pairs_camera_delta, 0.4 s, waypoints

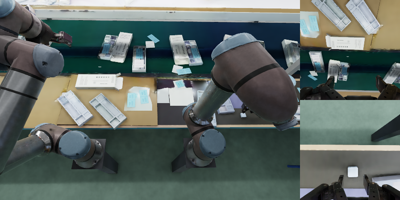R 600 67 982, -3 48 87, -100 -1 -3, 46. L -391 -240 689, -3 -2 100, -100 3 -3, 88. Camera 930, 2 -49 -87

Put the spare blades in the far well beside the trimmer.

R: position x=+0 y=+18 z=+19 rotation rx=+0.1 ry=-0.9 rz=-1.9
